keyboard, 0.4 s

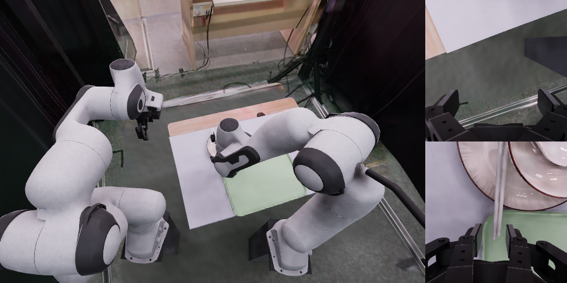R 77 1028 480, 0 100 0, 96 0 30, 28. L -243 804 520, 2 100 -4, -5 -4 -100, 85. Camera 1122, 2 86 50, 100 -2 0

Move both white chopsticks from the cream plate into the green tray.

R> d1 f10 x1
